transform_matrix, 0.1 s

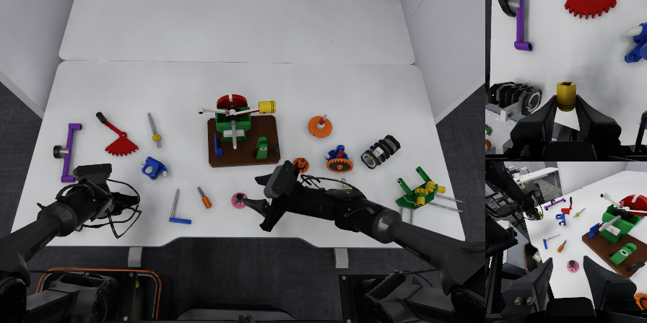R 220 -34 144, 31 77 -56, 88 -45 -13, 55. L 203 339 56, 18 26 -95, 21 -95 -22, 31. Camera -1 3 849, 39 -1 -92, 1 -100 2
right matrix: 0.354 0.882 0.310 0.220 0.453 -0.452 0.768 -0.034 0.818 -0.132 -0.560 0.144; gripper: 0.055
left matrix: 0.961 0.207 0.183 0.203 0.157 -0.954 0.256 0.339 0.228 -0.217 -0.949 0.056; gripper: 0.031

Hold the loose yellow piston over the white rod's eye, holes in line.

right matrix: 0.355 0.881 0.311 0.220 0.453 -0.454 0.768 -0.034 0.818 -0.132 -0.560 0.144; gripper: 0.056
left matrix: 0.949 0.022 0.314 0.212 -0.041 -0.981 0.191 0.317 0.312 -0.194 -0.930 0.065; gripper: 0.000
